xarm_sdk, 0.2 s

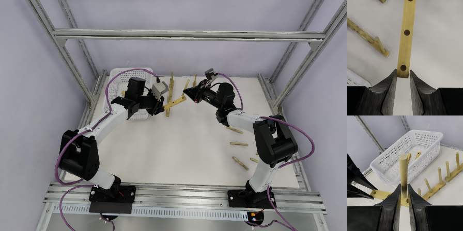R 427 -11 245, 58 81 5, 76 -52 -40, 8. L 363 103 191, 48 -67 -56, -81 -59 1, 18. Camera -181 15 928, 56 3 -83, 4 -100 -1
right.set_servo_cartesian([427.3, -10.7, 245.1, -83.5, -66.4, -41.6])
right.set_gripper_position(83)
left.set_servo_cartesian([362.5, 103.5, 190.9, 179.1, -56.0, -53.4])
left.set_gripper_position(183)

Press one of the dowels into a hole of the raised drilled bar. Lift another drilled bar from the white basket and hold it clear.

right.set_gripper_position(0)
left.set_servo_cartesian([362.4, 103.4, 194.0, 179.1, -52.9, -49.4])
left.set_gripper_position(0)
